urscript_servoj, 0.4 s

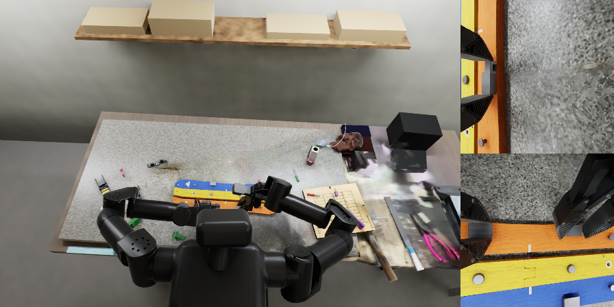R joints 130 -132 -112 -124 -19 60 45, 356 -63 32, 0 42 -91, 100 -2 -1, 20. L joints -66 47 -103 -130 -68 4 -79, 357 84 32, 50 -1 -86, 2 100 0, 46. Camera -151 -37 1344, 53 2 -85, 5 -100 0
servoj([2.2740, -2.2953, -1.9511, -2.1682, -0.3243, 1.0549, 0.7933]) # right
rq_move(206) # right
servoj([-1.1458, 0.8219, -1.8009, -2.2652, -1.1896, 0.0735, -1.3806]) # left
rq_move(142) # left

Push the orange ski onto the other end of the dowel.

servoj([2.2660, -2.3026, -1.9464, -2.1500, -0.3199, 1.0475, 0.8006]) # right
rq_move(255) # right
servoj([-1.1511, 0.8204, -1.7973, -2.2516, -1.1793, 0.0659, -1.3698]) # left
rq_move(254) # left
